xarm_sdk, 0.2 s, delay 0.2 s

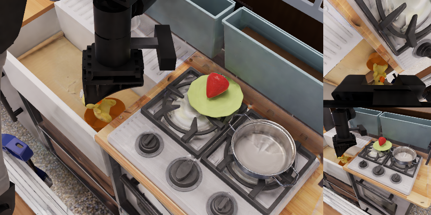R 264 108 9, -18 -6 -98, -62 -77 16, 23. Camera 56 -281 598, 40 39 -83, 70 -71 0
arm.set_servo_cartesian([263.6, 107.8, 8.5, 170.6, 5.6, -39.8])
arm.set_gripper_position(268)

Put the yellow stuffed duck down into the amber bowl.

arm.set_servo_cartesian([262.4, 108.0, -8.6, 179.0, 5.2, -38.4])
arm.set_gripper_position(0)
